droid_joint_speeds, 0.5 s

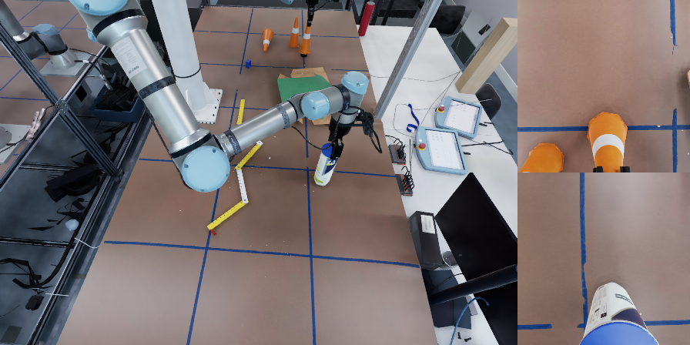R joints 68 -59 88 -98 130 31, 654 -459 213, 0 0 -100, -2 -100 0, 87. L joints -71 -110 -94 -85 -132 -27, 609 532 208, 0 1 -100, -2 -100 -1, 21. Camera 421 -1128 995, -4 57 -82, 100 7 0

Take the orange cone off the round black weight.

[0.00, 0.00, 0.00, 0.00, 0.00, 0.00, 0.00, -0.14, -0.28, 0.41, 0.00, -0.04, 0.19, 1.00]
